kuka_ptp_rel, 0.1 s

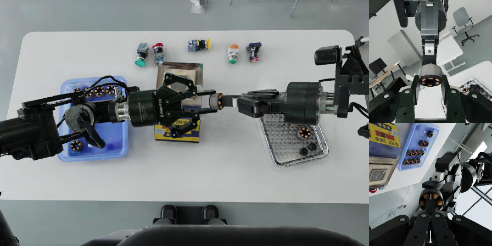R joints 108 -59 -29 107 -40 23 21, 332 -69 347, 20 86 -46, -51 49 71, 0. L joints -75 36 12 -94 -49 -40 4, 337 -35 328, 13 -99 -1, -84 -11 -54, 34. Camera 135 1 859, 28 3 -96, 2 -100 -3

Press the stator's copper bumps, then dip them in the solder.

R: PTP_REL {A1 0.12, A2 -0.53, A3 -0.04, A4 0.13, A5 -0.33, A6 0.48, A7 0.35}
L: PTP_REL {A1 -0.01, A2 0.05, A3 0.08, A4 2.12, A5 0.51, A6 -1.94, A7 1.90}
L: GRIP(21.7)
